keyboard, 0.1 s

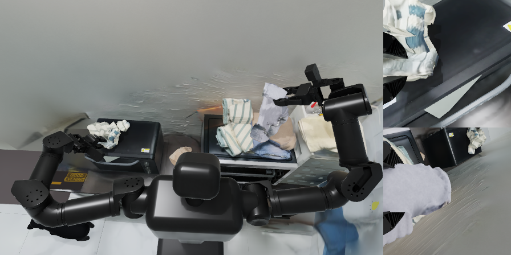R 396 717 603, -66 65 38, 51 0 86, 44. L -490 1069 547, 17 87 47, -57 47 -67, 25. Camera 1421, 2 85 52, 100 -2 0

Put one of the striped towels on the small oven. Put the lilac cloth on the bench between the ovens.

R> x44 L> z29
